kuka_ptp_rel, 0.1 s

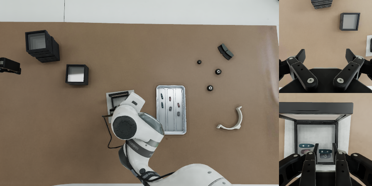R joints 43 24 0 -112 -18 149 49, 494 50 32, 26 5 -96, 18 -98 0, 28. L joints 1 0 -3 -97 -1 101 1, 581 421 315, 3 -1 -100, 0 -100 1, 88. Camera 427 7 886, 15 -3 -99, 0 -100 3

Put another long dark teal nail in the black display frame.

R: PTP_REL {A1 -0.05, A2 -0.04, A3 0.02, A4 -0.07, A5 -0.01, A6 0.03, A7 -0.02}
R: GRIP(0.0)
